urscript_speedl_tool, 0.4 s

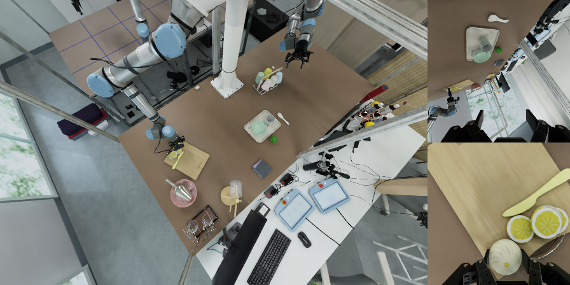R -312 1189 360, 0 100 -1, -88 0 -48, 64. L 566 780 800, -31 35 -89, 81 -40 -44, 88. Camera 1222, 0 95 30, 100 0 0

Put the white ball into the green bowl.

speedl(in_tool([-0.001, -0.001, -0.061, 0.00, 0.00, 0.00]), a=5) # right
rq_move(185) # right
speedl(in_tool([0.000, 0.000, 0.000, 0.00, 0.00, 0.00]), a=5) # left
rq_move(0) # left
